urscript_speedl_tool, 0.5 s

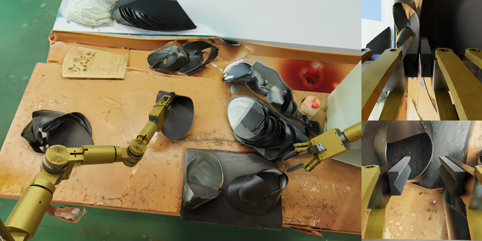R 442 1026 351, -55 83 -12, -23 -1 97, 39. L -19 1084 700, 31 41 86, 3 90 -44, 3. Camera 1179, 2 88 47, 100 -2 0

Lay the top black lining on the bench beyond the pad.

speedl(in_tool([0.000, 0.000, 0.000, 0.00, 0.00, 0.00]), a=5) # right
rq_move(143) # right
speedl(in_tool([-0.006, 0.052, 0.033, 0.00, 0.01, -0.01]), a=5) # left
rq_move(255) # left
